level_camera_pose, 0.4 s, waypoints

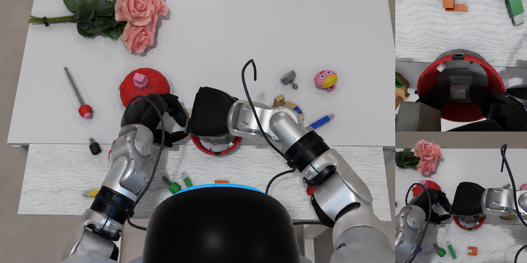R -13 801 303, 9 99 15, -100 9 2, 21, tips -9 62 126, -13 91 123, -48 36 55. L -77 805 308, 71 70 -7, 3 7 100, 10, tips 16 76 121, 16 92 126, 51 47 52. Camera 845, -6 93 35, 100 6 0
R497700326509599515400509502021t500500500i500500500m500500500 L481701327571570493503507600010t500500500i500500500m500500500

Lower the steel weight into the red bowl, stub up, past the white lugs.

R498694326505598518400505502032t500499500i500502500 L481701327571570493503507600015
